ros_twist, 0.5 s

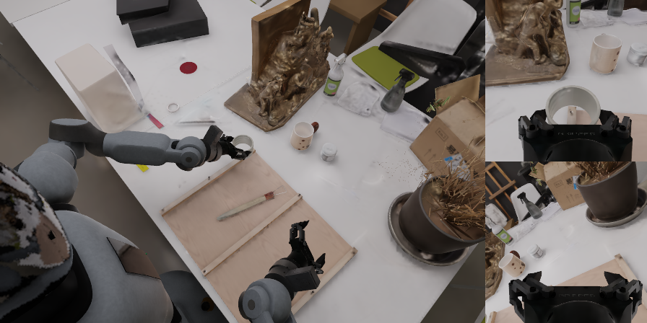R 488 -146 227, 83 15 -54, -14 -88 -46, 101. L 571 298 101, 76 7 -64, 9 -100 0, 83. Camera 165 -216 1054, 32 41 -85, 79 -62 0

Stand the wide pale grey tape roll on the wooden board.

right_twist: {linear: {x: 0.000, y: 0.000, z: 0.000}, angular: {x: 0.00, y: 0.00, z: 0.00}}
right_gripper: {position: 0.102}
left_twist: {linear: {x: -0.063, y: -0.183, z: -0.072}, angular: {x: 0.00, y: 0.00, z: -0.24}}
left_gripper: {position: 0.072}
